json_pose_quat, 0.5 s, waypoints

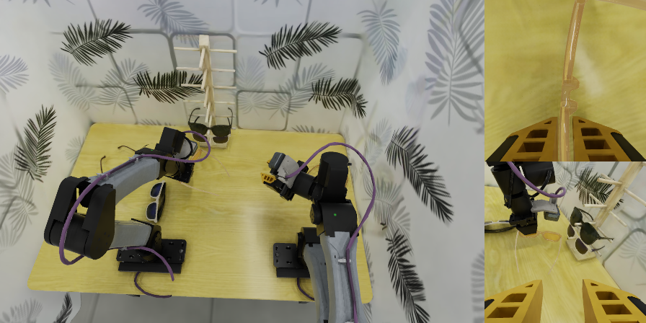R 169 -100 233, 54 79 -28, 83 -46 31, 27. L 256 162 51, 40 -11 -91, -31 -95 -3, 7. Camera -195 -49 871, 52 2 -86, 4 -100 0
{"right": {"position": [0.169, -0.100, 0.233], "rotation": [0.189, -0.638, -0.484, -0.568], "gripper": 0.027}, "left": {"position": [0.256, 0.162, 0.051], "rotation": [0.020, 0.965, -0.157, 0.210], "gripper": 0.007}}

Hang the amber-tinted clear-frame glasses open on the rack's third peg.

{"right": {"position": [0.168, -0.100, 0.233], "gripper": 0.028}, "left": {"position": [0.168, 0.118, 0.130], "rotation": [0.059, 0.976, 0.123, 0.172], "gripper": 0.000}}
